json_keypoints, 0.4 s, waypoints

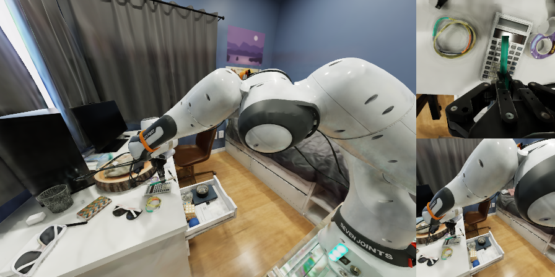R 569 483 63, 1 0 -100, 100 -1 1, 8. Camera 1 476 523, 83 -40 -39, -44 -90 -1
{"arm": {"points": [567.6, 483.2, 182.7, 555.2, 483.5, 62.6, 583.0, 483.2, 62.9]}}

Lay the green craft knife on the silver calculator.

{"arm": {"points": [578.0, 514.7, 164.7, 567.6, 515.0, 44.8, 587.7, 514.6, 44.7]}}
